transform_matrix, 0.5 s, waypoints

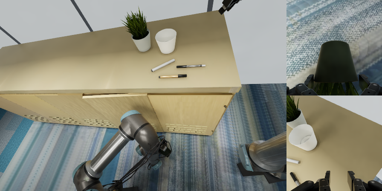R 554 -363 1033, 39 35 -85, 41 -89 -17, 37. L 284 121 59, -17 -14 -98, -64 77 0, 88. Camera 5 2 1394, 57 12 -82, -18 -95 -26
right matrix: 0.822 0.414 0.392 0.554 0.285 -0.894 0.347 -0.363 0.494 -0.174 -0.852 1.033; gripper: 0.037
left matrix: -0.753 -0.636 -0.170 0.284 -0.620 0.772 -0.143 0.121 0.222 -0.003 -0.975 0.059; gripper: 0.088

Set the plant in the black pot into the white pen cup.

right matrix: 0.821 0.414 0.393 0.554 0.285 -0.894 0.347 -0.363 0.495 -0.173 -0.852 1.033; gripper: 0.036
left matrix: -0.753 -0.636 -0.169 0.284 -0.620 0.771 -0.143 0.121 0.222 -0.003 -0.975 0.097; gripper: 0.044
